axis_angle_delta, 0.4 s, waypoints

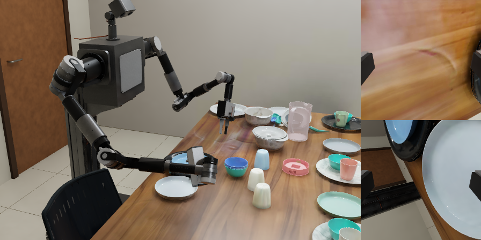R 468 -240 127, -50 68 -54, 32 -43 -84, 70. L 485 287 108, 0 -39 -92, -15 -91 39, 70. Camera 946 -1679 907, -32 88 -34, 94 34 0

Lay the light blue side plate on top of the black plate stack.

right position: 0.0 0.0 0.0; gripper: 7.0
left position: 1.5 2.9 1.2; rotation: 0.17 -0.94 0.30 1.5
